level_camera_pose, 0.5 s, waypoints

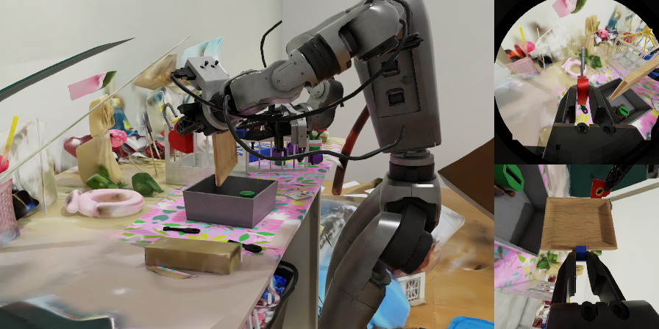R -8 222 1148, -88 14 -46, -6 -98 -19, 14. L -97 182 972, -61 42 67, 74 0 67, 16. Camera 368, 0 24 97, 100 0 0
R498555537412514454494402481014 L476546493439542567574500567016

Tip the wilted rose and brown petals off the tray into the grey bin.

R495553541412543478453414518000 L476546493439542567574500567000
